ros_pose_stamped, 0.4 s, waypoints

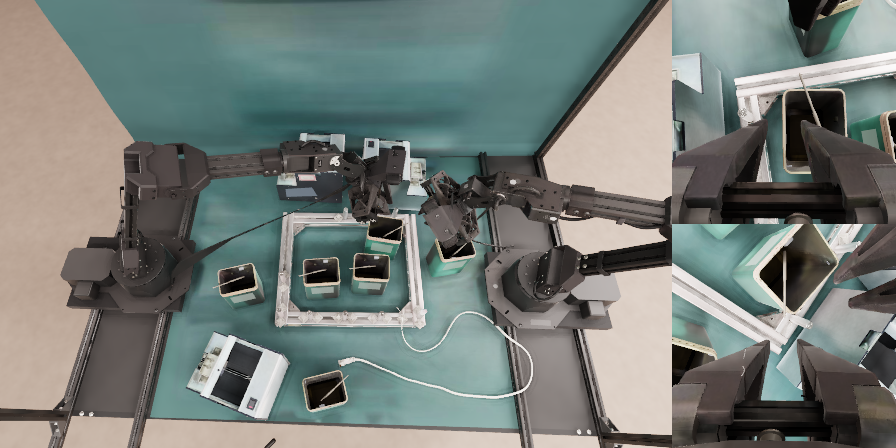R 100 -186 199, 15 46 -88, 72 56 41, 19. L 136 -106 179, -9 -63 -77, -99 14 1, 25. Camera -315 4 979, 45 1 -89, 4 -100 1
right_pose: {position: {x: 0.1004, y: -0.1863, z: 0.1988}, orientation: {x: -0.402, y: -0.882, z: -0.245, w: 0.029}}
right_gripper: {position: 0.0193}
left_pose: {position: {x: 0.1358, y: -0.1064, z: 0.1794}, orientation: {x: 0.619, y: -0.709, z: 0.218, w: 0.256}}
left_gripper: {position: 0.0245}

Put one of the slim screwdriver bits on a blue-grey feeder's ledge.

right_pose: {position: {x: 0.1055, y: -0.1817, z: 0.2019}, orientation: {x: -0.403, y: -0.882, z: -0.243, w: 0.030}}
right_gripper: {position: 0.0179}
left_pose: {position: {x: 0.1346, y: -0.1063, z: 0.1823}, orientation: {x: 0.618, y: -0.710, z: 0.222, w: 0.257}}
left_gripper: {position: 0.0240}
